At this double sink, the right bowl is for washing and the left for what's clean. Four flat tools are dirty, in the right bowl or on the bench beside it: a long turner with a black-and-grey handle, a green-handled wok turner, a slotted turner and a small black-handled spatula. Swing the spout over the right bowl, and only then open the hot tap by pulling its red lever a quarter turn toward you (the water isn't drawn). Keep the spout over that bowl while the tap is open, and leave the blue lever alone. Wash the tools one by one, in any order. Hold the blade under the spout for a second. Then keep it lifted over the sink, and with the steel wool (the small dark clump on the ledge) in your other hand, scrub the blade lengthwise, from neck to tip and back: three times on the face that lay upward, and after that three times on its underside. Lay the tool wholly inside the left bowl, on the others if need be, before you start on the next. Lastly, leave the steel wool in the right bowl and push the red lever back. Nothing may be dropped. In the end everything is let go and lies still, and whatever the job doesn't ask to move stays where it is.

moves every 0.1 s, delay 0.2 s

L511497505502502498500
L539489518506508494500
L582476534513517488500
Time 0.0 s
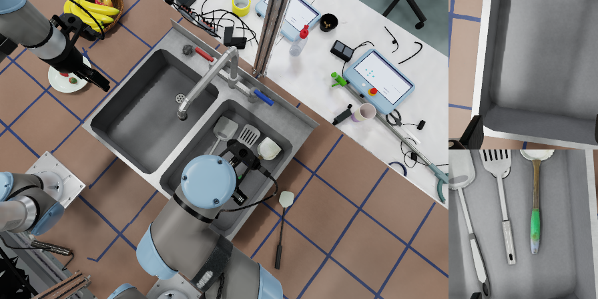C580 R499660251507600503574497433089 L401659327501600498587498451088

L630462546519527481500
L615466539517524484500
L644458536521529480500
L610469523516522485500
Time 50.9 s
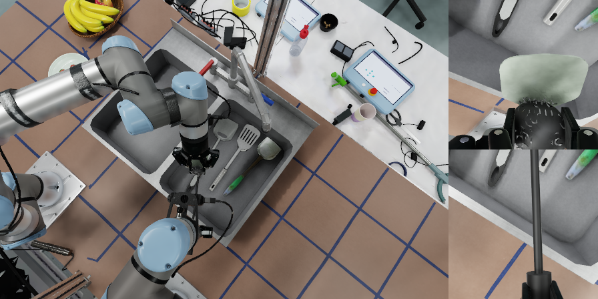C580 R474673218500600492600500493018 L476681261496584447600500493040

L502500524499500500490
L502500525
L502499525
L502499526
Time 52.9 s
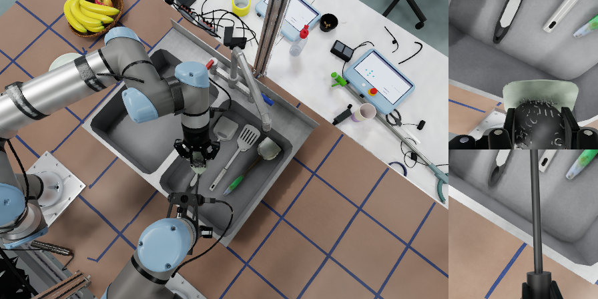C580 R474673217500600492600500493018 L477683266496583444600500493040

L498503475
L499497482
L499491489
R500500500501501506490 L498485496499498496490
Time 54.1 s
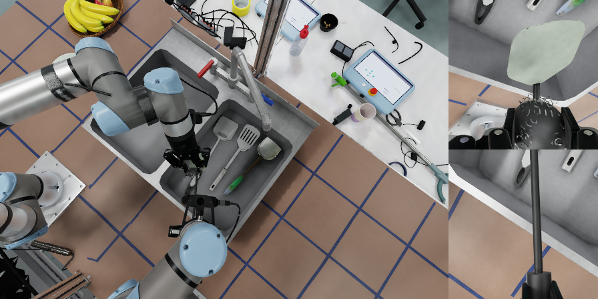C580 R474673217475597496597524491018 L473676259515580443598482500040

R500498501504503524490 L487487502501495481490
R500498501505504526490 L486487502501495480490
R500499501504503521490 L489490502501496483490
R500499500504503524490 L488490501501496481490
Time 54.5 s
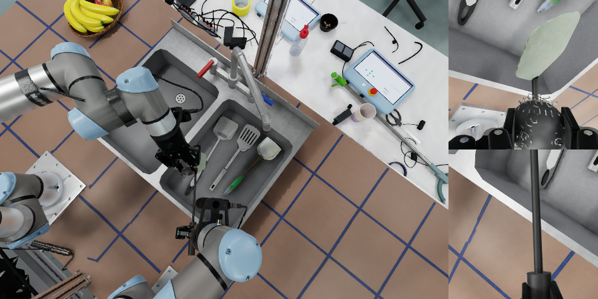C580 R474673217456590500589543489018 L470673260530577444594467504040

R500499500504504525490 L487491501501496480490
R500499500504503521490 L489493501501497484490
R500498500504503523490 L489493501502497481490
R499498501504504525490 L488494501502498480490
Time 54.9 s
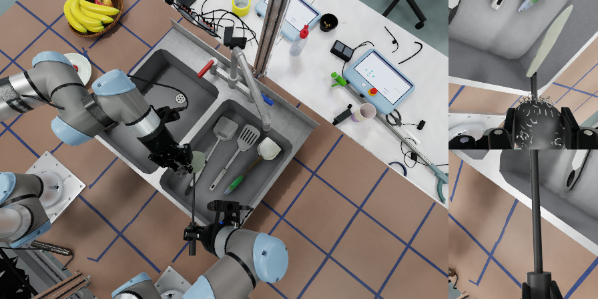C580 R474673217439579504579561489018 L467671260543572445588453507040

R499498501504503521490 L491495501502498483490
R499498501504503524490 L490495501502499481490
R499498501505504526490 L490496501502499479490
R499498500505504529490 L491497501503500476490
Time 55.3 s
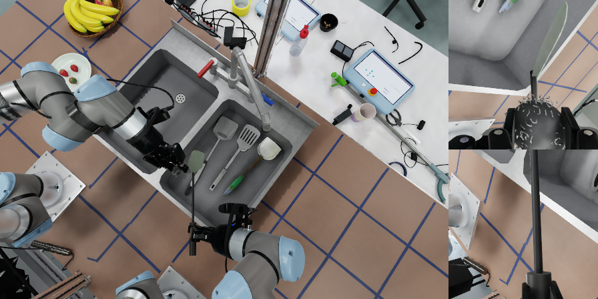C580 R473673217427568508567573489018 L465670260553566447581441508040

R499498500505504532490 L492498501503500474490
R498498501506505533490 L494499502503501473490
R498498501506505534490 L495500502503502473490
R498497501506505534490 L498501503503503472490
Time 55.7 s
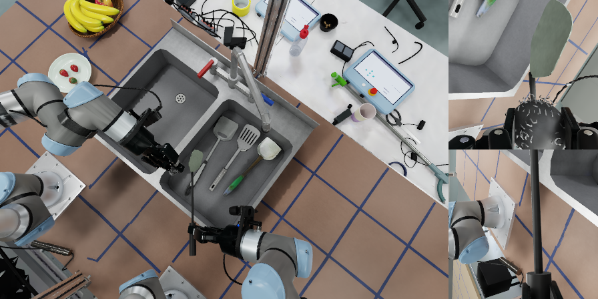C580 R473673217414549512549587491018 L463669261565556448568427507040

R498497501506505534490 L500502504503504472490
R499498501504504527490 L501502503503503479490
R499498501504503523490 L502502503502503482490
R499498500503503519490 L503502503502503485490
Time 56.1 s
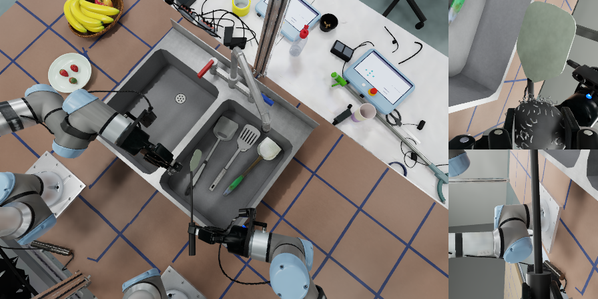C580 R472672218404523518522597494018 L463669261575541448550414504040

R499498500503502517490 L504502503501503486490
R499499500502502516490 L504502503501503487490
R499499500502502513490 L504501502501502490490
R499499500502502511490 L504501502501502492490
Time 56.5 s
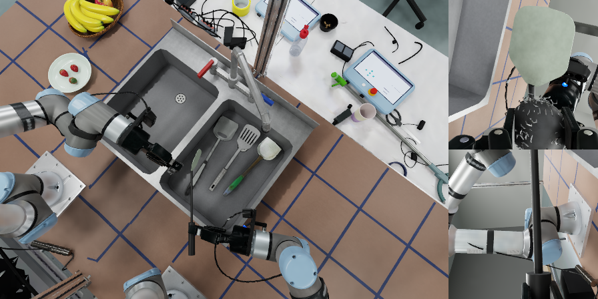C580 R472672218402506520505600497018 L464669262579531447537407501040

R499499500501502509490 L504501501500501493490
R499499500501501508490 L504501502500501494490
R499499500501501508490 L504501502500501494490
R499499500501501507490 L504501502500501495490
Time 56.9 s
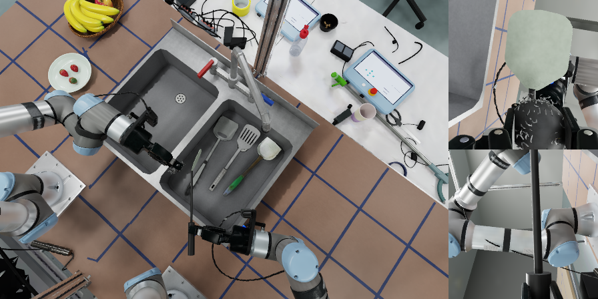C580 R472671218402496522496600499018 L465670262580525446530405500040

R499500500501501507490 L504500502500502495490
R499500500501501507490 L504500502500502495490
R499500500501501507490 L504500502500502495490
R499499500501501507490 L504500502500501495490
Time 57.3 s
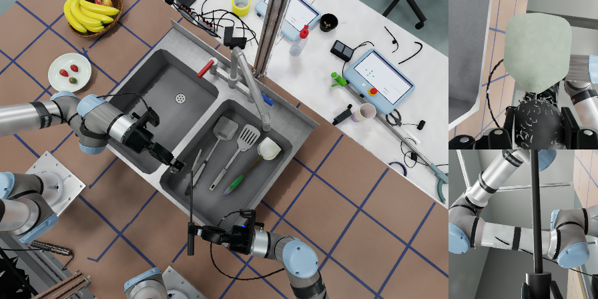C580 R472671218403490522490599500018 L466670262581522445526403500040

R499499500501501507490 L504500502500501495490
R499499500501501507490 L504500502501501495490
R500499500501501505490 L503500502500501496490
R500500500500501503490 L502500501
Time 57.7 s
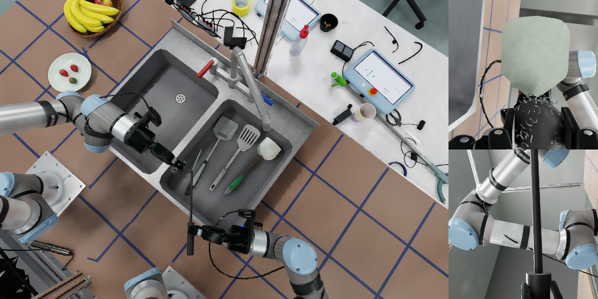C580 R472671218404485523485599501018 L467670263581518444522402499040

hold
hold
hold
hold
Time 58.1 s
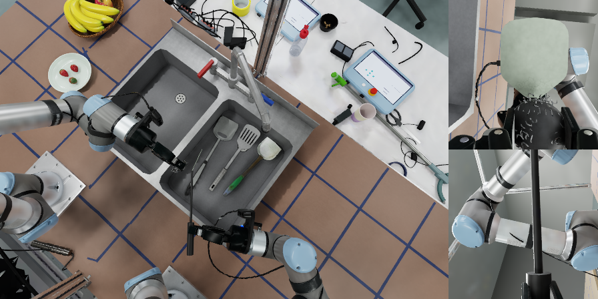C580 R472671218404482523482598501018 L467670263581516443519402499040

hold
hold
hold
hold
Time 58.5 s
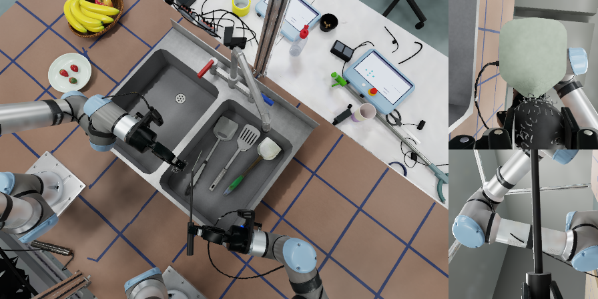C580 R472671218405482524481598501018 L467670263581516443519402499040

hold
L504502496
L508504492
L511506487499500500490
L512506485
L514506487498502500490
L515505491498505500490
L514504499498505500490
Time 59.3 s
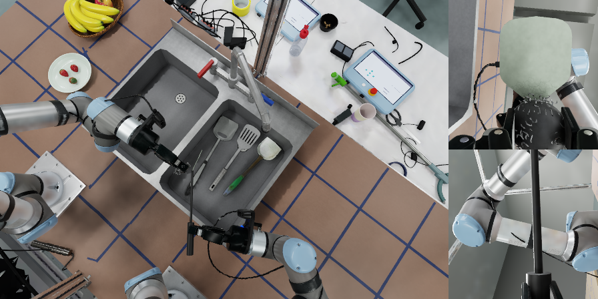C580 R472671218405482524481598501018 L470671261581516443519402500040

L513503506499504500490
L513503512499503500490
L513503517
L512503520
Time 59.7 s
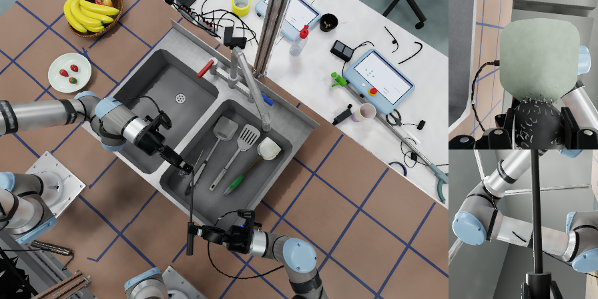C580 R472671218405482524481598501018 L473672260579515440519402501040

L512503521
L512503521
L512503521
L512503521500501500490
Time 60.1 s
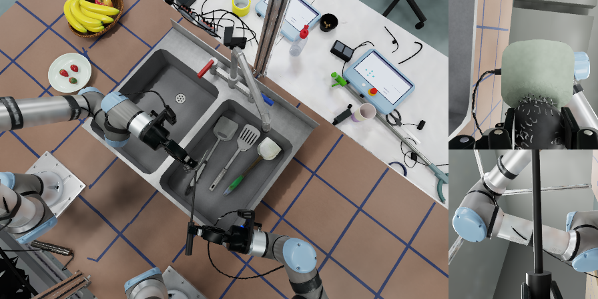C580 R472671218405482524481598501018 L476673265578515439519402501040

L512503521
L512503521
L512503521
L512503521
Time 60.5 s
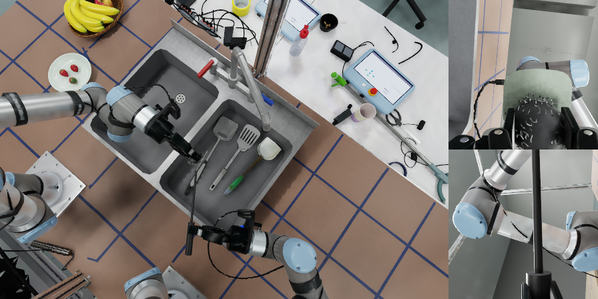C580 R472671218405482524481598501018 L479673270578515439519402501040

L512502521
L506501510500501500490
L501500500
L496500490
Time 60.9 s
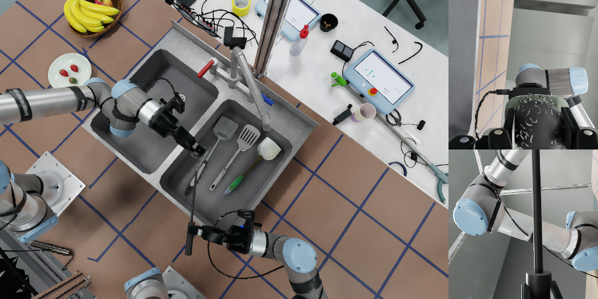C580 R472671218405482524481598501018 L482674275578515439519402501040

L493499484
L490498479500501500490
L490497478
L490497477
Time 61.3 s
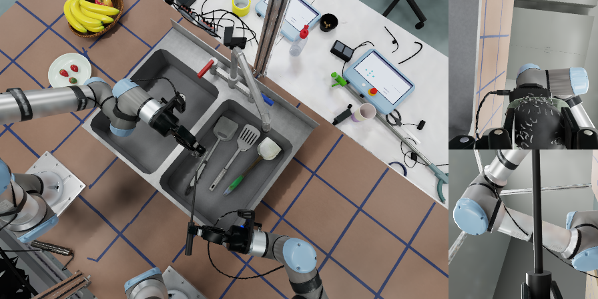C580 R472671218405482524481598501018 L481674273577514438519402501040

L489497477500502500490
L489497476
L489497476
L489497475
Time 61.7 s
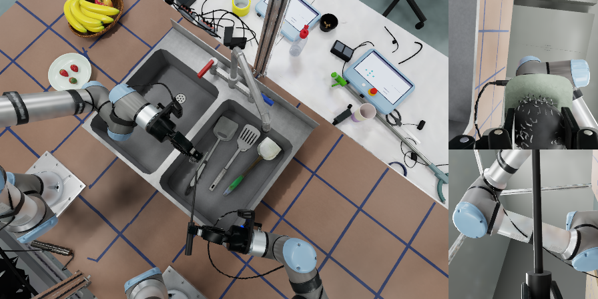C580 R472671218405482524481598501018 L479673269577514438519402501040

L489497476
L490497477
L491497478
L496498487
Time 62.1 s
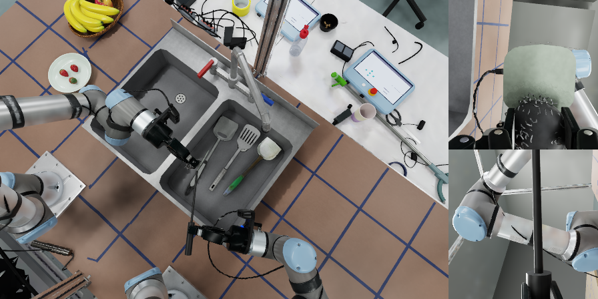C580 R472671218405482524481598501018 L476673263576514437519402501040

L502500497500501500490
L506501506
L510501512
L512502516
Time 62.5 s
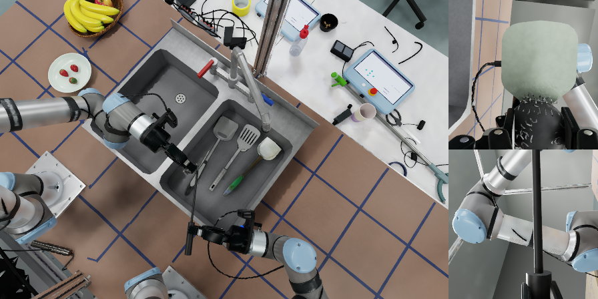C580 R472671218405482524481598501018 L475673261576514437519402501040

L512503519500501500490
L513503520
L513503520
L513503521
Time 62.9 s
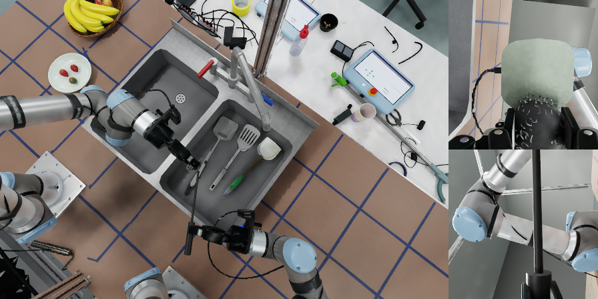C580 R472671218405482524481598501018 L478673265576514436519402501040

L513503521500501500490
L513503521
L513503521
L513503521
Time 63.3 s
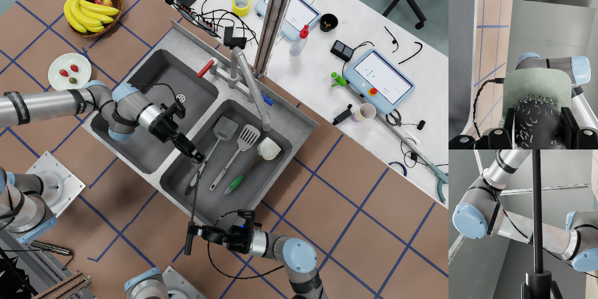C580 R472671218405482524481598501018 L481674269575514436519402500040

L513503520500501500490
L507502510
L501500500
L495499490
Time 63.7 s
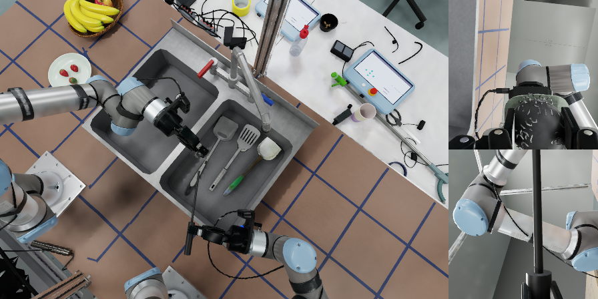C580 R472671218405482524481598501018 L484674275575514435519402500040

L491499484499501500490
L489497479
L489497478
L489497478
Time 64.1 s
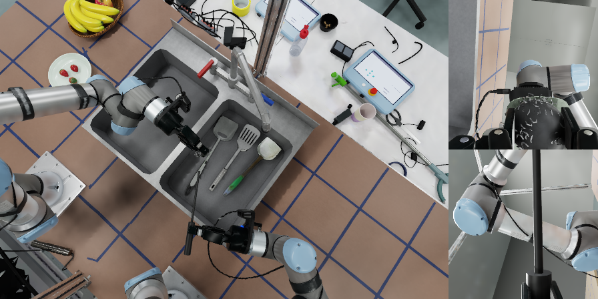C580 R472671218405482524481598501018 L484674274575514435519402501040

L488497477500501499490
L488497477
L488497476
L488496476500502500490
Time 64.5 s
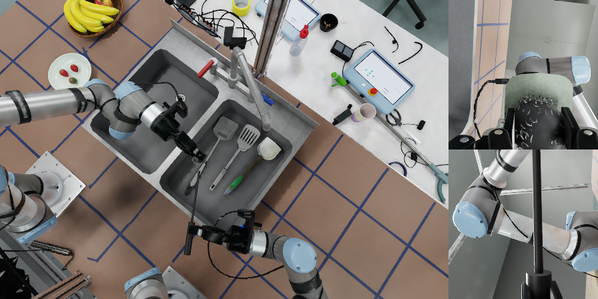C580 R472671218405482524481598501018 L481674269574514434519402501040

L488496477
L489497478
L490497478
L496499487
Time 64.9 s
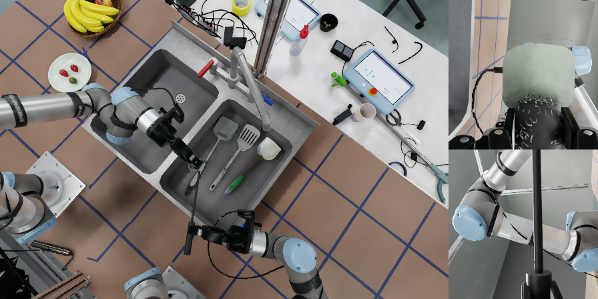C580 R472671218405482524481598501018 L478673263573513433519402501040

L502500496
L507501505
L510502512
L512503516500501500490
